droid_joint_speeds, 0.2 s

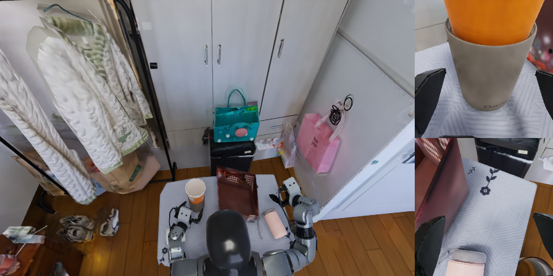R joints -29 -46 -29 -21 -9 77 80, 301 -267 164, 68 35 -64, 41 -91 -6, 82. L joints 0 10 8 -30 -2 28 -34, 293 116 74, 85 -46 -26, -47 -88 0, 82. Camera -104 70 1063, 63 -3 -77, -6 -100 -1

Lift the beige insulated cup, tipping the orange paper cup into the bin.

[0.00, 0.00, 0.00, 0.00, 0.00, 0.00, 0.00, 0.00, -0.23, -0.06, -0.11, 0.26, 0.09, -0.04, 0.10, 0.00]
